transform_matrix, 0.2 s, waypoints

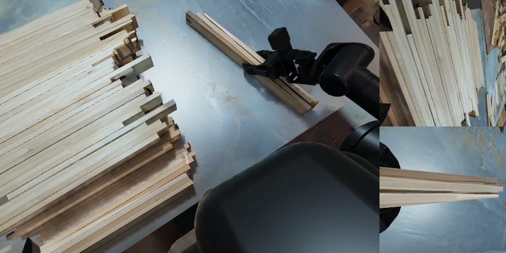R 396 -367 31, 67 18 -72, 26 -97 1, 46. L 263 425 271, 74 -35 -57, -41 -91 2, 94. Camera 161 44 787, 19 -12 -97, -54 -84 0
right matrix: 0.691 0.260 0.675 0.396 0.190 -0.966 0.177 -0.367 0.698 0.006 -0.716 0.031; gripper: 0.046
left matrix: 0.528 -0.409 0.744 0.263 -0.218 -0.912 -0.346 0.425 0.821 0.020 -0.571 0.271; gripper: 0.094

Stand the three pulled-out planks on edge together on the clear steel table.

right matrix: 0.691 0.259 0.675 0.396 0.191 -0.966 0.176 -0.367 0.697 0.007 -0.717 0.030; gripper: 0.080
